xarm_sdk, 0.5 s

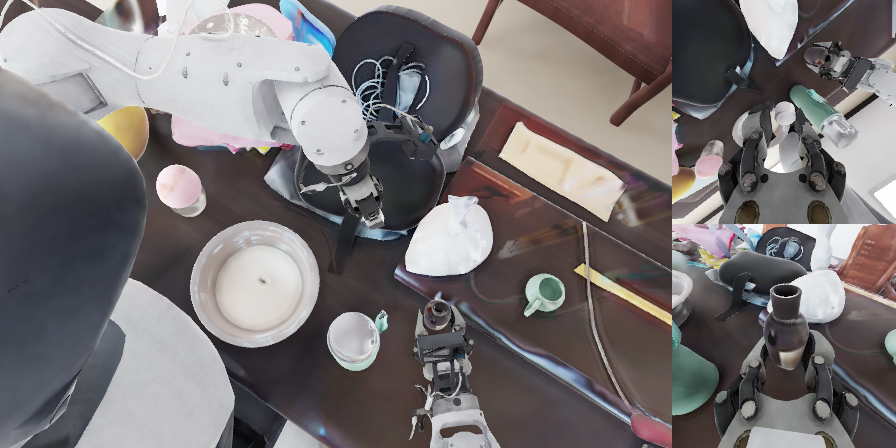R 367 -275 84, 76 62 -20, 64 -76 11, 48. L 397 -108 280, -1 -37 -93, -55 -77 32, 28. Camera 151 -205 1007, 27 17 -95, 55 -84 0
right.set_servo_cartesian([367.0, -274.9, 84.5, 152.3, -76.9, 67.3])
right.set_gripper_position(340)
left.set_servo_cartesian([396.8, -107.6, 279.6, 161.2, -11.4, -31.4])
left.set_gripper_position(198)

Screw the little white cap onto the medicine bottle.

right.set_servo_cartesian([408.1, -254.0, 143.3, 136.0, -64.5, 84.1])
right.set_gripper_position(41)
left.set_servo_cartesian([411.5, -154.5, 290.4, 160.8, -12.8, -31.0])
left.set_gripper_position(0)
